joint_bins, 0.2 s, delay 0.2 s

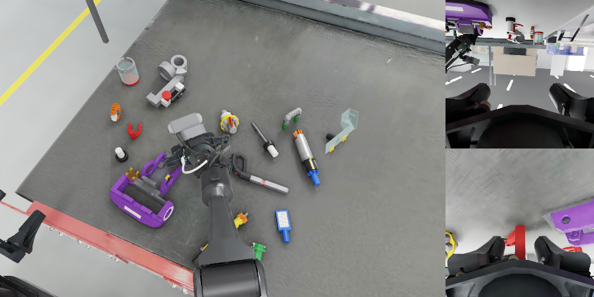R joints 29 129 -97 34 23 -45, 501 33 32, 50 50 -70, -71 70 -1, 40. L joints -1 1 0 -2 7 -2, 187 262 156, 99 -10 -6, 10 99 -5, 86. Camera 131 -195 760, 46 17 -87, 35 -94 0

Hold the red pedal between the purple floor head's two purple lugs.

128 128 128 128 128 128 0 128 128 128 128 128 128 255
